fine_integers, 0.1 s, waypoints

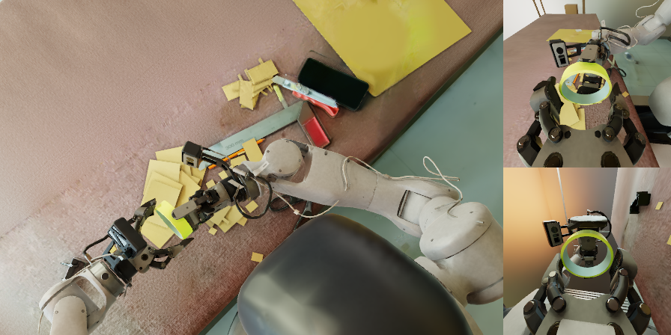R 361 81 167, 18 97 17, -1 17 -99, 89. L 363 83 166, 8 -98 -18, -100 -8 0, 90. Camera 194 25 1173, 15 -12 -98, -64 -77 0
36144,8072,16701,-13954,1559,-1198,8948,36334,8305,16557,14048,-12952,11730,9013

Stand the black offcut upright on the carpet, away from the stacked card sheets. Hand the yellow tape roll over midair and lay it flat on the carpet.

36100,7896,16619,-13948,1525,-1120,10964,36385,8502,16517,14043,-12915,11767,7242
